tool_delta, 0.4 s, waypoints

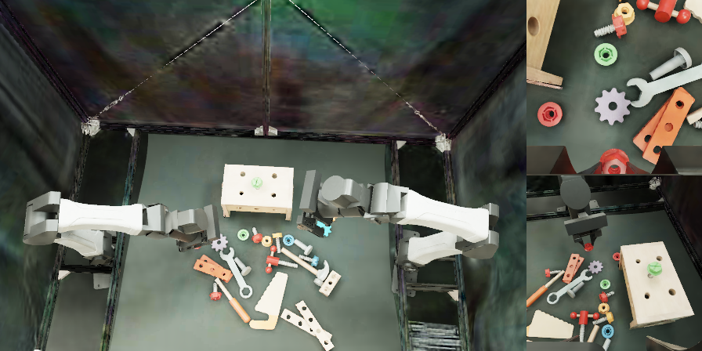R 101 1083 336, -75 64 17, 21 -1 98, 74. L -209 1284 313, 42 90 6, 16 -1 -99, 25. Camera 1347, 0 93 38, 100 0 0

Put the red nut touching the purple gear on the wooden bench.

R500500500 L503500495500502500475
